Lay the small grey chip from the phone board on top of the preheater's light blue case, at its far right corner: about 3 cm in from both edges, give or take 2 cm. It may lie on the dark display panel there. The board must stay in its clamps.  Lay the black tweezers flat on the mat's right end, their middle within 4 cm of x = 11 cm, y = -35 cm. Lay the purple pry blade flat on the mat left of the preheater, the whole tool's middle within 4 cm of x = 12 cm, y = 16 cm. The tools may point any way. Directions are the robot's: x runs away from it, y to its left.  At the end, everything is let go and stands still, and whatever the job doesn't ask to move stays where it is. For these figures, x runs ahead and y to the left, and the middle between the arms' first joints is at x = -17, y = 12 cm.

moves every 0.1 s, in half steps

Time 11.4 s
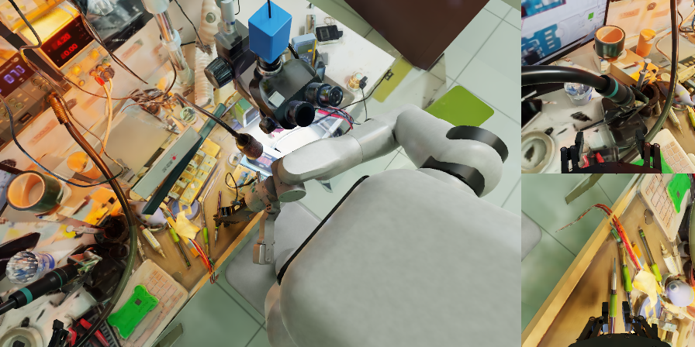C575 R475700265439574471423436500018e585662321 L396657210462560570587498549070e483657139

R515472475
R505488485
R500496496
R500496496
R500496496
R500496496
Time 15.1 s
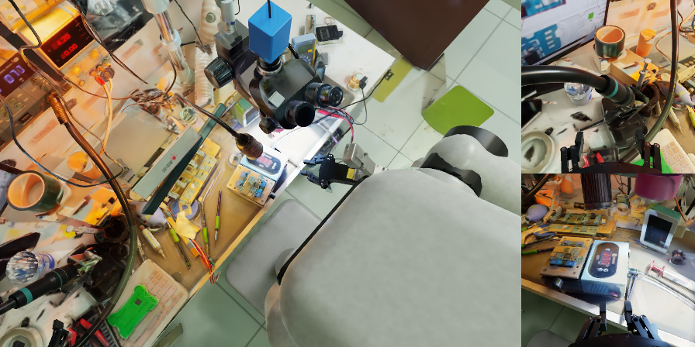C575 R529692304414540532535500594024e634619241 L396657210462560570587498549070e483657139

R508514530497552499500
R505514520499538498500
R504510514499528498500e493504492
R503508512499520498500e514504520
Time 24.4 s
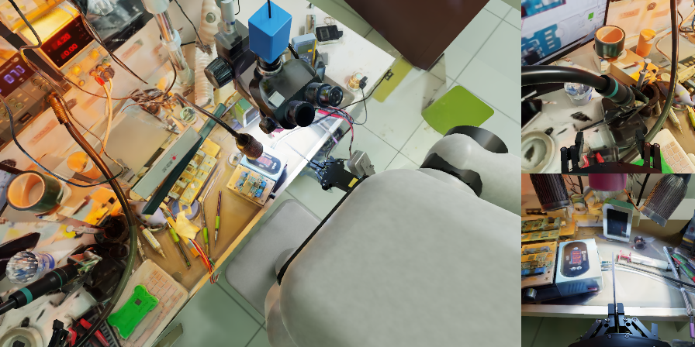C575 R536693307427540556561500579004e639613251 L396657210462560570587498549070e483657139

R523496540501502502498
R541492569502502499498
R554492587501504497498
R556488595500504496498
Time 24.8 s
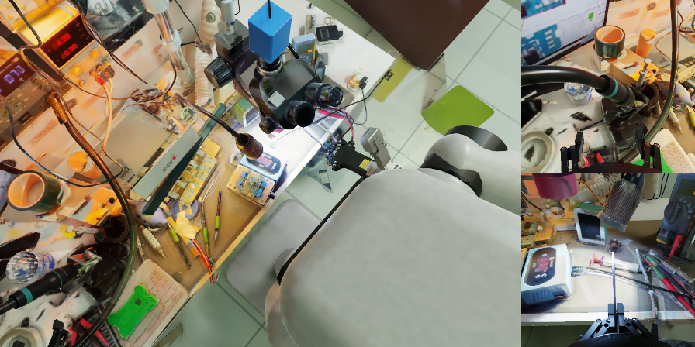C575 R543691319429540558563501577004e641611256 L396657210462560570587498549070e483657139

R556490595498504492498
R554492596498510489498e494502482
R551492598498516489498e485528455
R551490607503534494498
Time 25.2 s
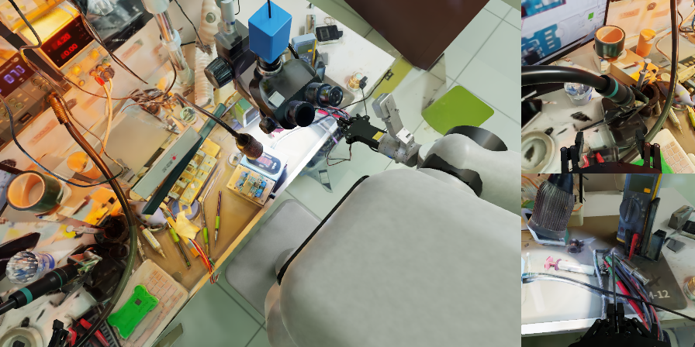C575 R554691337436547561569500572004e641610255 L396657210462560570587498549070e483657139

R544490606508540493498
R532500602502542492498e474594483
R524506600497542490498e467614496
R505510579497528495498
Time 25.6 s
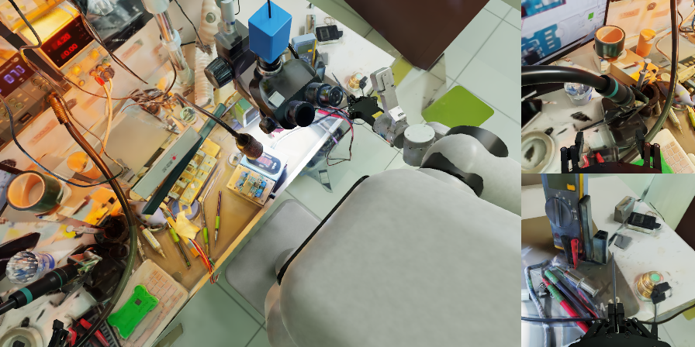C575 R564694358463553576588494547004e637627254 L396657210462560570587498549070e483657139

R486518555496512498498
R487524533496506498498
R484518521
R492510510
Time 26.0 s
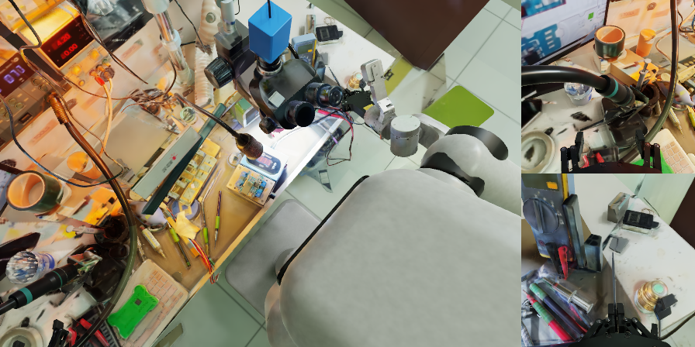C575 R562698364467555577590494543004e635636258 L396657210462560570587498549070e483657139

R499504505
R500500504
R500498504
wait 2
R498506504500498500498
R497516502500496500498
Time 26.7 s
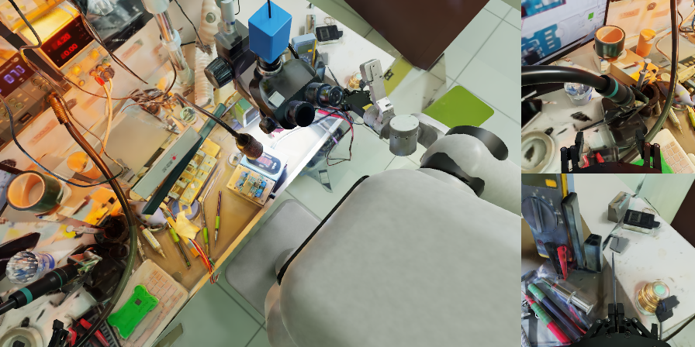C575 R561698365467555577590494543004e635637259 L396657210462560570587498549070e483657139

R495524499
R494528497500496500498
R495524499
R497518499
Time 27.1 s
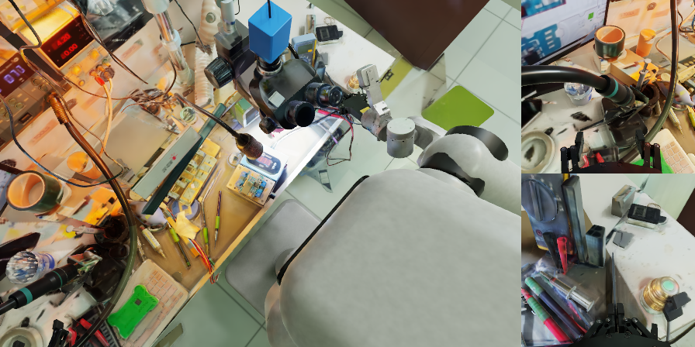C575 R561704365465555576589493545004e635638261 L396657210462560570587498549070e483657139

R497512499
R497508499
R497504499
hold
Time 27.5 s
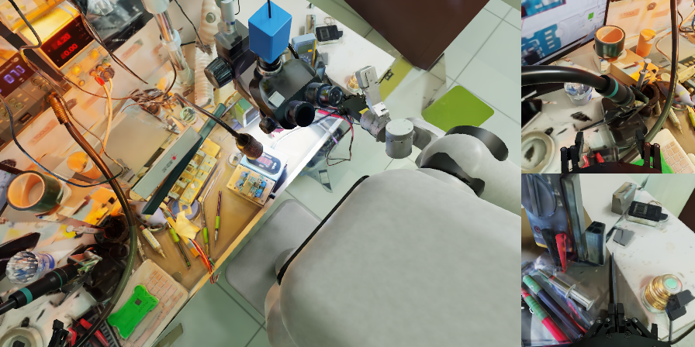C575 R561705365465555576589493545004e634639261 L396657210462560570587498549070e483657139

hold
hold
R499500498500500500514
R499498498500500500507
R500496500500500500512
